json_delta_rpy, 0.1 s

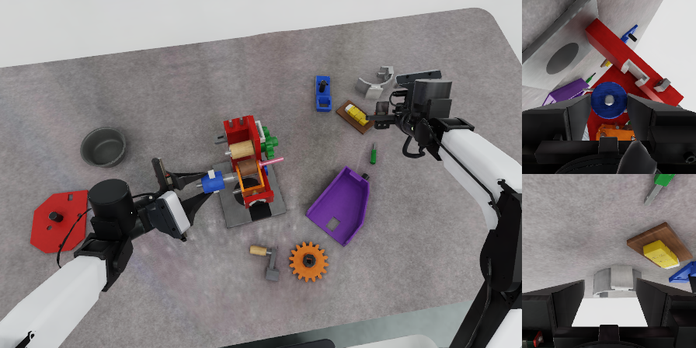R 555 -381 63, 68 -11 -72, 15 99 -1, 55. L 418 72 119, 45 -83 -34, 68 8 73, 38. Camera 162 1 748, 38 -6 -92, -16 -99 0

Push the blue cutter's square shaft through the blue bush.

{"right": {"grip": 0.60}, "left": {"position": {"x": 0.1, "y": -3.9, "z": 0.1}, "grip": 0.00}}
